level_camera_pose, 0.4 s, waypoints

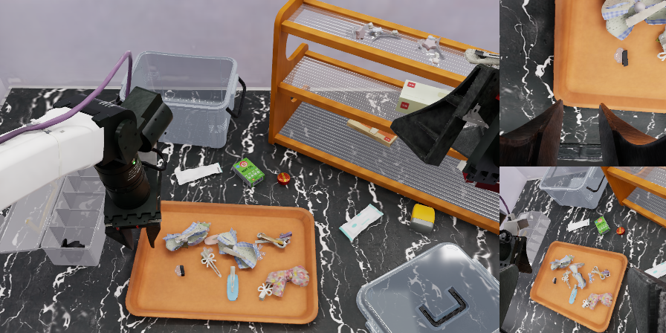R 204 372 375, -42 21 88, 82 49 28, 92. L -166 637 395, 1 99 13, 100 -2 9, 29. Camera 734, 0 76 65, 100 0 0
R551593344458521588582549528092 L458659349501599513600498509029

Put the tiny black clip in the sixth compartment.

L471666348497599512598500521030
